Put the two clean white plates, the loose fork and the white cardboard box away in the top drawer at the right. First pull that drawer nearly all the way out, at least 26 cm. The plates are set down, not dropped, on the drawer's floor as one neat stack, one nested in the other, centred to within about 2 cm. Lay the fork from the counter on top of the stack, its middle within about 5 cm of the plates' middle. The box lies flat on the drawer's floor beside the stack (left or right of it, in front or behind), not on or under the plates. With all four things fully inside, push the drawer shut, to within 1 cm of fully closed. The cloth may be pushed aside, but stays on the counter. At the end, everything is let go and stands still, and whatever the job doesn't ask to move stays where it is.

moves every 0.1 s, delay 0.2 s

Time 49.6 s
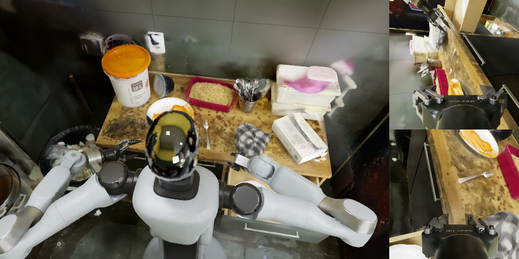C554 R539794423468575558538454580036e623714316 L434769422580537547469593480099e360711299

R490497510497507502500
R490496511498507503500
R491497510498508504500
R491498512498508503500
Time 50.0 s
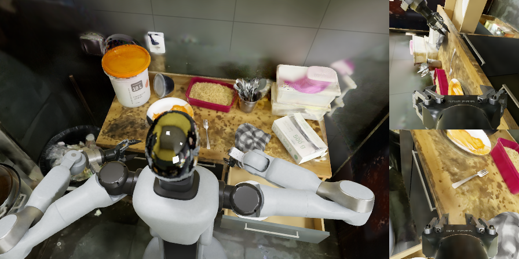C554 R535793427471576558551461577036e625709331 L434769422580537547469593480099e360711299

R492499510498507502500e498486533
R492498510498507502500e496484534
R493497512499509503500
R492497514499510504500
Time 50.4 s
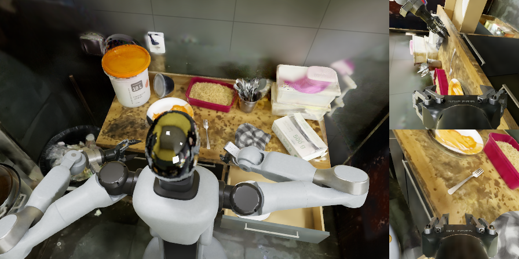C554 R531792431474577558562467571036e625705344 L434769422580537547469593480099e360711299

R493499510499507503500e493486529
R493498511499507503500e491482531
R494498512498509503500
R492497514499510503500
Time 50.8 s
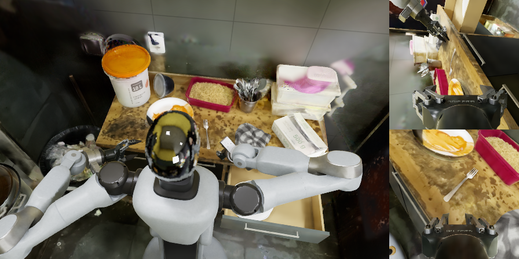C554 R528792435478578559574474562036e622700357 L434769422580537547469593480099e360711299

R493498512500507502500
R492499510499507503500e489490525
R493499512498509504500e487489527
R493497514499510503500
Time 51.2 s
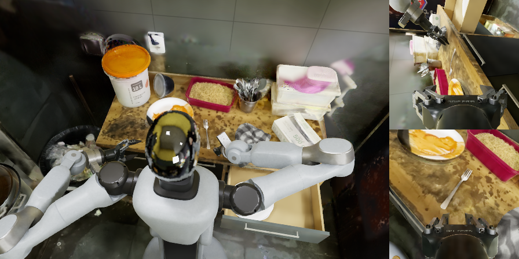C554 R525791439481578560581478554036e618697367 L434769422580537547469593480099e360711299

R494497512500508502500
R492498510499507503500
R492498512498509504500
R492497513499509503500
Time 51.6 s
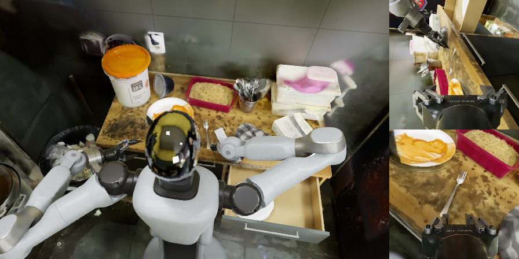C554 R523791443485579560589483543036e614695376 L434769422580537547469593480099e360711299

R493498512499508503500
R493499510499507503500
R494498510499507502500
R494499508499506502500
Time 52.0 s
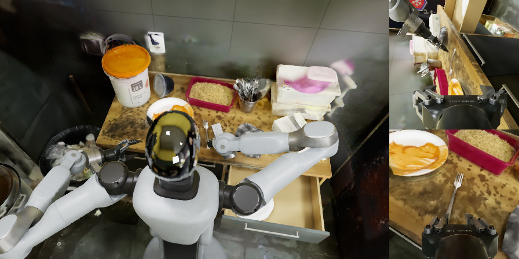C554 R520790448489579560594489532036e610695383 L434769422580537547469593480099e360711299

R495498508500505502500
R496499507500505502500
R496499506499504502500
R497499504499503501500
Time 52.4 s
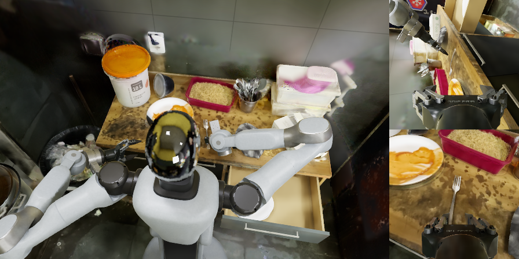C554 R517790451492580560597493523036e606696388 L434769422580537547469593480099e360711299

R498499505500503501500
R497499504500504501500
R497500505499504501500
R496499505499503502500
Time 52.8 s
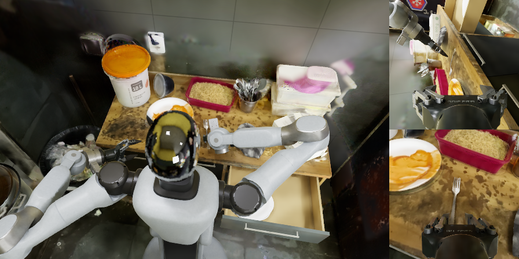C554 R517790452493580559598495519036e605696390 L434769422580537547469593480099e360711299

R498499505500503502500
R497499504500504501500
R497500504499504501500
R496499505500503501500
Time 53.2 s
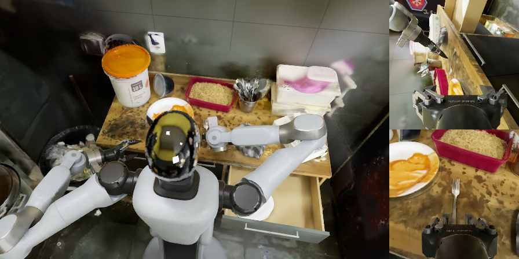C554 R515790454494581559599497514036e603697392 L434769422580537547469593480099e360711299

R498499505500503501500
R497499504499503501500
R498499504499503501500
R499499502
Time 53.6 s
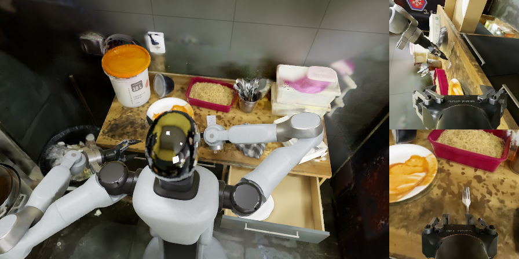C554 R514790456496581558600499509036e601697394 L434769422580537547469593480099e360711299

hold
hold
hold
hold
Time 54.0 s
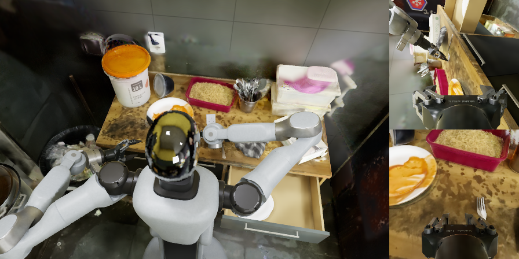C554 R514790456496582558600500507036e601697395 L434769422580537547469593480099e360711299

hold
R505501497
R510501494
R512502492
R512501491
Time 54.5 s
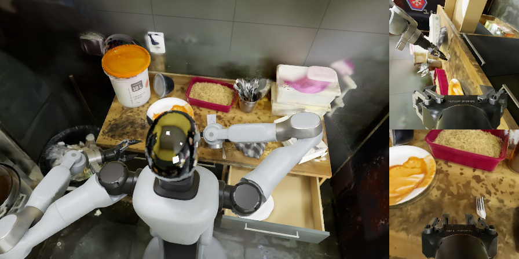C554 R516790455496582558600500506036e602697393 L434769422580537547469593480099e360711299

R512501491
R513501492500499500500
R511501493
R512501492
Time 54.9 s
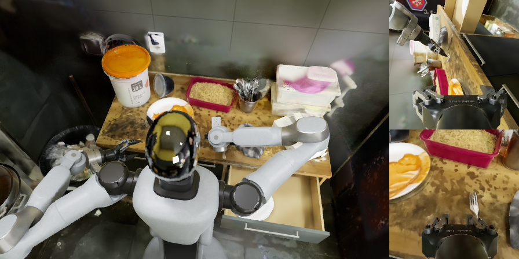C554 R520790453496582558600500507036e606698389 L434769422580537547469593480099e360711299

R512501491
R513501491500499500500
R512501492
R512502492
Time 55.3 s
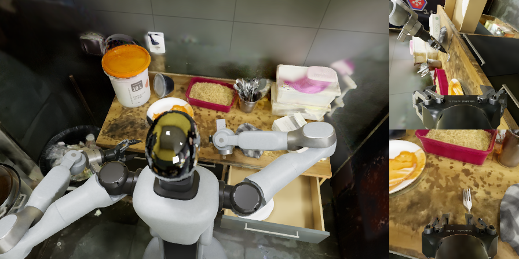C554 R525791450496582558600500507036e610698383 L434769422580537547469593480099e360711299

R512502491
R511501492
R510504495500499500500
R510508498
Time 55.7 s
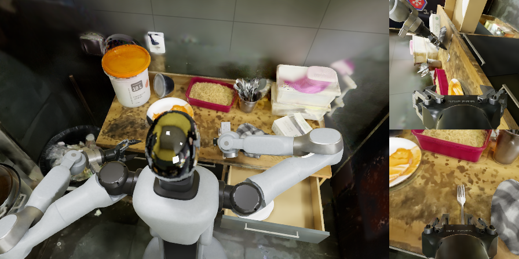C554 R530791447496582558600500508036e614699377 L434769422580537547469593480099e360711299

R508507498
R504509502
R500510507
R500510506
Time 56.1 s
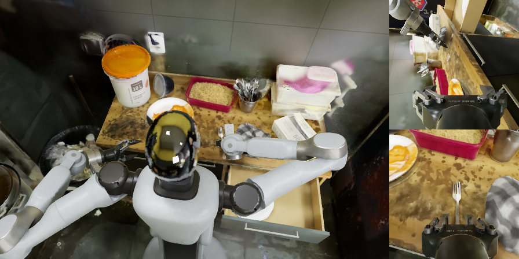C554 R533794446495581558600500509036e616700373 L434769422580537547469593480099e360711299

R499510506
R499511507
R500511507
R500506504500499500464
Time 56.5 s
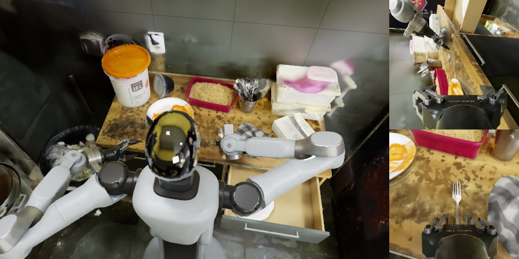C554 R533797448495581558600500508036e615701375 L434769422580537547469593480099e360711299

R500502501500500500464
R500501500500500500476
R500501500500500500494
R500501500500500500494
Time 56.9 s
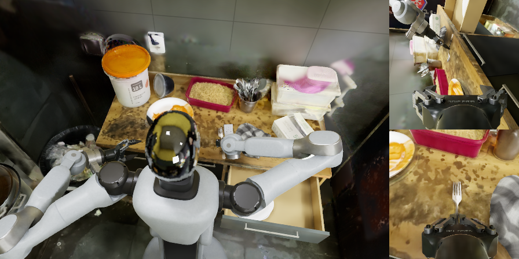C554 R533799450495581558600500509007e615702376 L434769422580537547469593480099e360711299

R500501500500500500494
R501495499
R501489498
R501488499
R502486499
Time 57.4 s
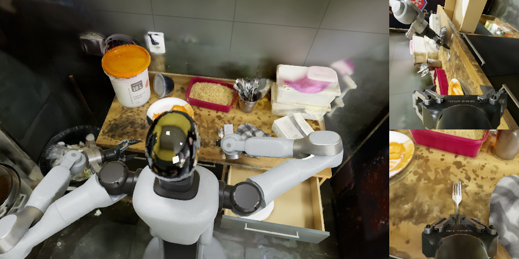C554 R533798449495582557600500508007e615701375 L434769422580537547469593480099e360711299

R504486497
R504483497
R504484497
R503486498
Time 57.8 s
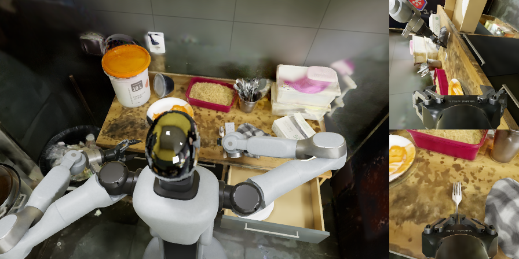C554 R534794448495582557600500509007e616700373 L434769422580537547469593480099e360711299

R502492499
R500496500
hold
hold
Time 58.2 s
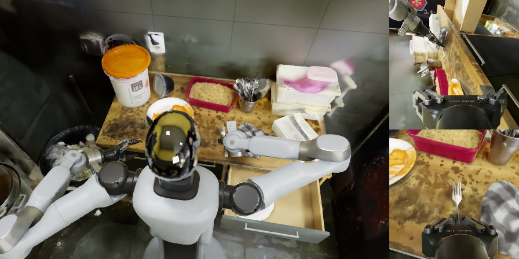C554 R535790447495582558600500509007e618698370 L434769422580537547469593480099e360711299

hold
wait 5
R502501495500497500494
R503502489500494500494
R504503484499493500494
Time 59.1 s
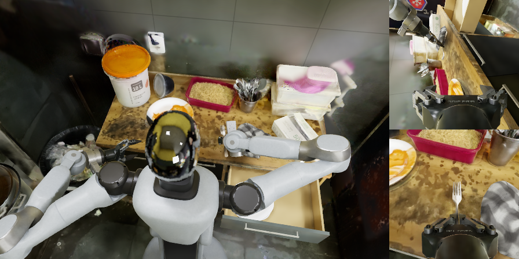C554 R535790447495581558600500510007e618699369 L434769422580537547469593480099e360711299

R504503484499493500494
R504502485500493500494
R503502489500496500494
R503502488500496501494
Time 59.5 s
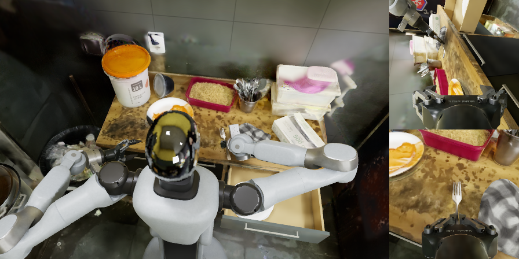C554 R536790441488581557598499521007e622700359 L434769422580537547469593480099e360711299

R503502487500493501494
R505503484499493500494
R504503485499494500494
R503503485500494500494
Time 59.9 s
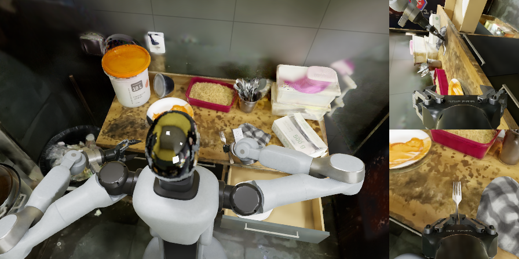C554 R538791436483581556596499530007e624703349 L434769422580537547469593480099e360711299

R503502489500496500494
R503502488499495501494
R503502487500494501494
R505503485500494500494e500506471
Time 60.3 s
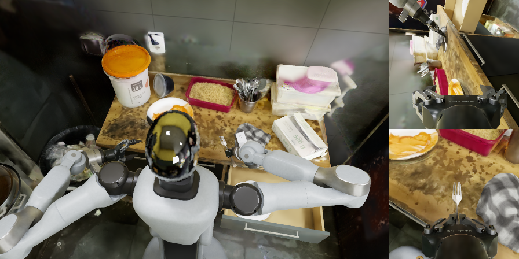C554 R538792432479581554593499537007e625705340 L434769422580537547469593480099e360711299

R503503484499493500494e499507472
R504502485499494500494
R503502490500496501494
R502502489500496501494
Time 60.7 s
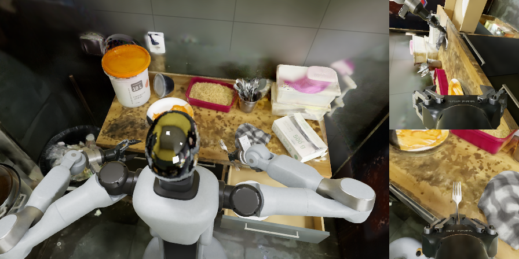C554 R540792426474582552589499546007e625708329 L434769422580537547469593480099e360711299

R503502486499494500494
R504502485499494501494
R504502484499493501494
R506504482498493499494
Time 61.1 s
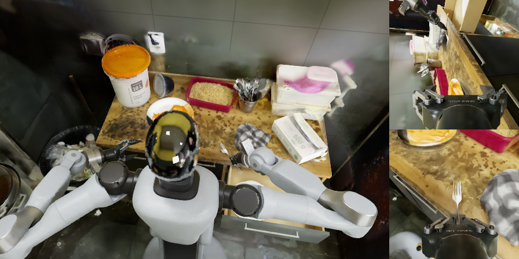C554 R541793421468580550584499554007e624712318 L434769422580537547469593480099e360711299

R506505487498496499494
R505505488498496499494
R505504486499494500494
R507504485499494500494
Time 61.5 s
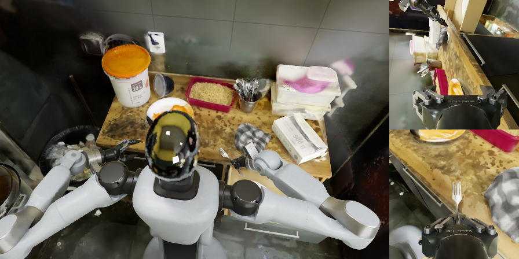C554 R542793417465581547580500560007e622712311 L434769422580537547469593480099e360711299

R507504486500495500494
R506504486500494500494e492507479
R505504487499495500494e493510482
R506503491500497501494
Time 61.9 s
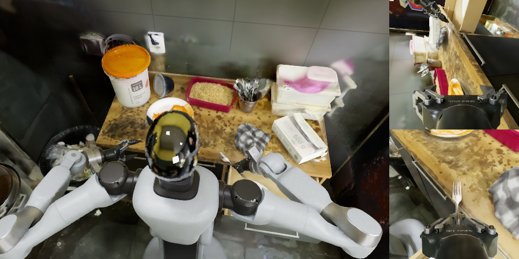C554 R543795411461581543573499568007e620710305 L434769422580537547469593480099e360711299

R507504490500496500494
R509506487499495500494
R509506487499495500494
R510506487499496500494e492505484
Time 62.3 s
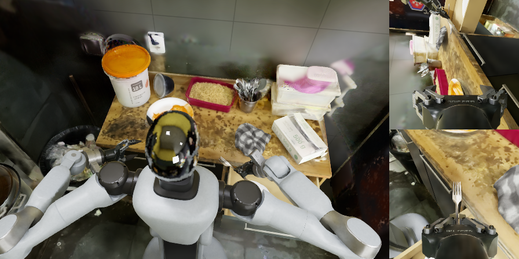C554 R545796406458581540568499573007e617712298 L434769422580537547469593480099e360711299

R508506487500495500494e491507484
R506503492500497501494
R507505492499498501494
R509507492500497500494
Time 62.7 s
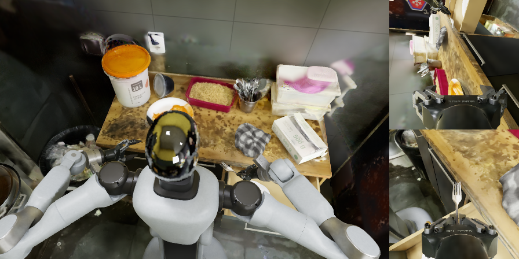C554 R548798401455581536562500578007e614713293 L434769422580537547469593480099e360711299

R511508490500497500494
R511508489499497500494e493506489
R511509488499497500494e493508489
R510507491500497500494
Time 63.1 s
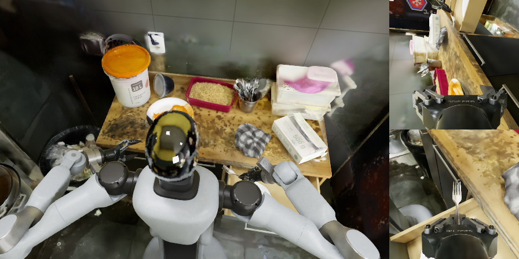C554 R551800398453581534558499581007e613713290 L434769422580537547469593480099e360711299

R509507492
R509507492499498500494
R510509490
R512510491499498500494e494507492
